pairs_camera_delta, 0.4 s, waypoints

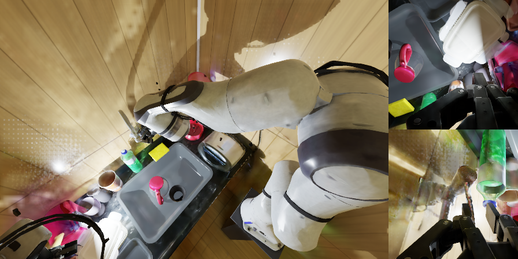R -259 36 673, -72 43 55, 19 88 -43, 26. L -350 334 395, -7 44 90, -94 28 -21, 0. Camera 921, 0 -61 -79

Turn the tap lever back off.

R: position x=-4 y=+34 z=+1 rotation rx=+13.8 ry=-8.3 rz=-10.5 grip=-1 | L: position x=+0 y=+0 z=+0 grip=+1
